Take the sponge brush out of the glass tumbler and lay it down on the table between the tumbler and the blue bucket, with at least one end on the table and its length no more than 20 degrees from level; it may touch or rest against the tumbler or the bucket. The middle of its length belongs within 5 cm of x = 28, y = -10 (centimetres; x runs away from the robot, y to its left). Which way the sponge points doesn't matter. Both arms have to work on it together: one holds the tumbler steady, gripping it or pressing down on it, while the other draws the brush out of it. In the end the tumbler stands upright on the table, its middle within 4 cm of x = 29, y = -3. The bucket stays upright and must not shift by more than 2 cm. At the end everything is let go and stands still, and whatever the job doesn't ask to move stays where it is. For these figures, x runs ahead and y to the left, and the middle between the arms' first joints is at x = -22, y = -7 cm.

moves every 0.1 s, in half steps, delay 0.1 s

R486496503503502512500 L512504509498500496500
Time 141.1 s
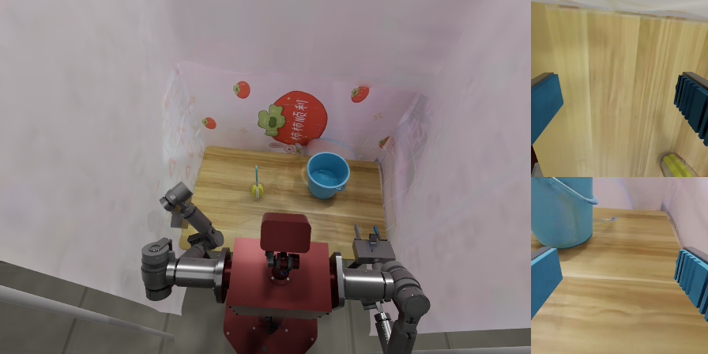C560 R611789359504535594600498497075e601754224 L417790372501596528505472596074e451766335

R472492507507506524500 L529506519496500492500
R455486512510508538500 L546510532493500486500
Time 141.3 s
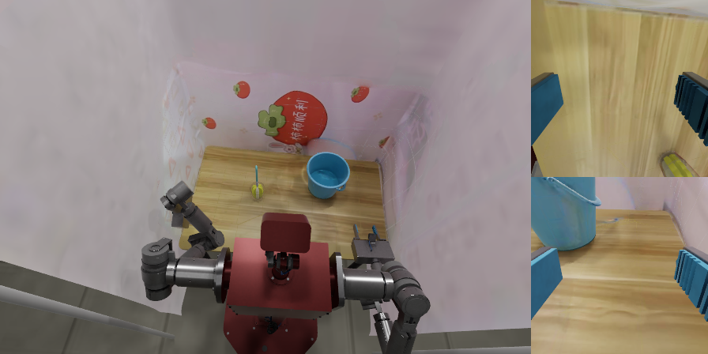C560 R609788359503534594600504496075e599754224 L418791373502596527504473596074e452765335

R441482517513508551500e462506508 L558514541493500482500
R429480522513508559500 L567516549491500480500e508488508
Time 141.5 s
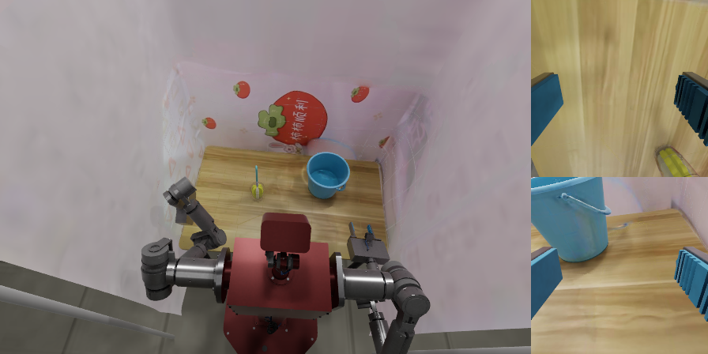C560 R603787361500530595598521493075e594755224 L424793377508597524502476597074e454764336

R421478524511506564500 L575518552491500478500e505486514
R421476524508504570500 L575518552491502476500
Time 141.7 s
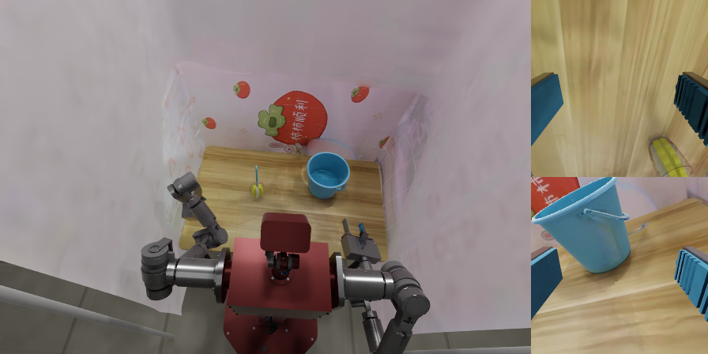C560 R594785363496526597590543492075e590755226 L431795383515597521499479598074e455762337

R421474526506502570500 L575518554489502477500
R421474530502500568500 L575516554489500479500
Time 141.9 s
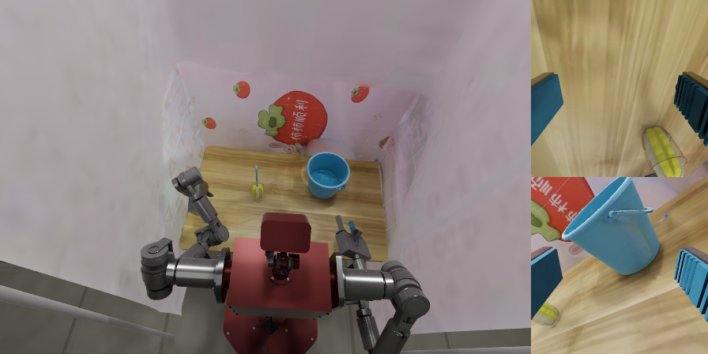C560 R583781366489520597570571493075e586757228 L441798390525595516497484599074e457759339

R421474530498498568500 L575516552491500476500
R422474532496496568500 L575516552491500476500
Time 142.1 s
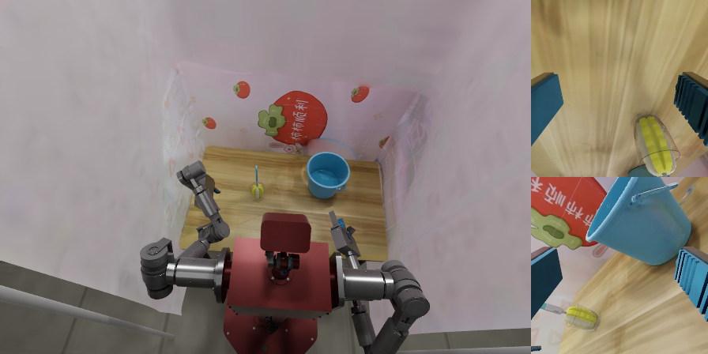C560 R574779369483518597549587493075e584760231 L449800396534593513496488599074e457756342

R424474534491496567500 L575518554489498477500
R426474536485494565500 L569514549491498478500
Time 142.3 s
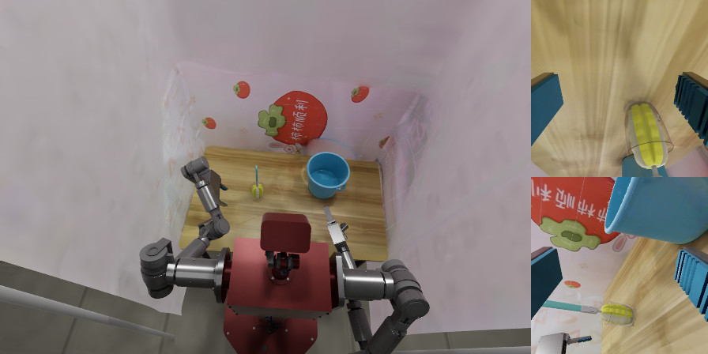C560 R567777372478516596532594491075e582762234 L455802400540591510495492600074e457754344

R426474536481492565500e491540553 L560512543493500482500
R428472538479492565500e491542561 L550510535493500486500e497464526
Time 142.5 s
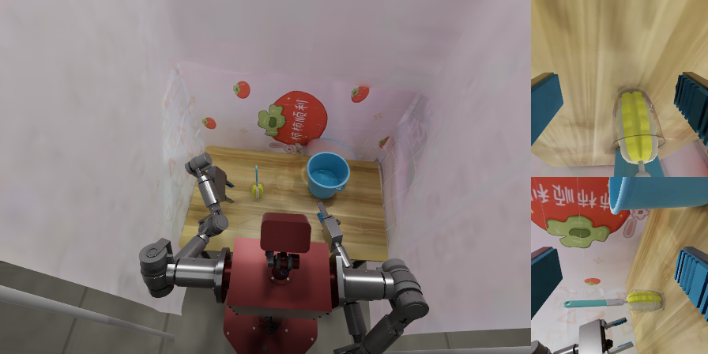C560 R558775376471517594506599484075e579765239 L462804406546588507493495600074e456751347

R430470540477492559500 L541508528493500488500e497464524
R432470540471492560500 L529502519495500490500
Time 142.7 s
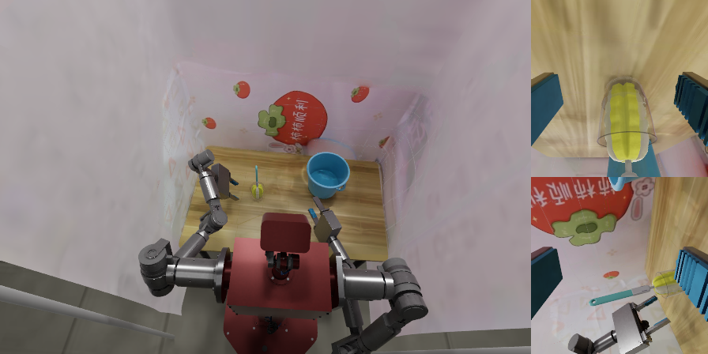C560 R551772380465517592483596476075e578770246 L467805409551586505493498600074e455748349

R434470539467492560500e491542591 L519500513498500494500
R436470541465492556500 L510500505
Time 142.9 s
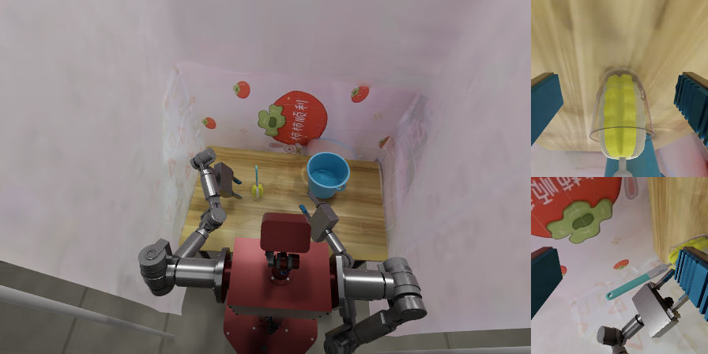C560 R543769384457519588462585463075e574773254 L470805411553585504493500600074e455746351

R440470543463492550500
R442468543459492550477e515532633 Le506484504
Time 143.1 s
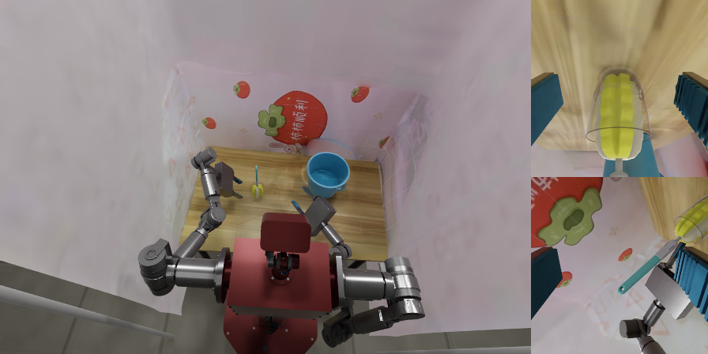C560 R536766388450522584447569450075e574778266 L471806412553585504493500600074e454745351

R442470543454492548477e517520639 Le508482506
R450472541458494540493 L502496500
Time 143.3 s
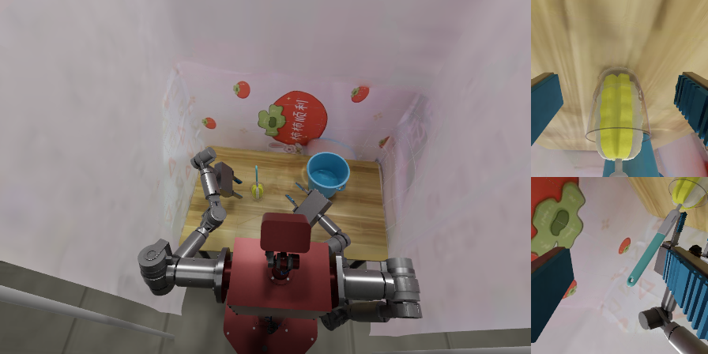C560 R527763393441527576435540435054e575781283 L471805412554584504493500600074e455744352

R458472536462496534500
R465476530465496528500e513490595
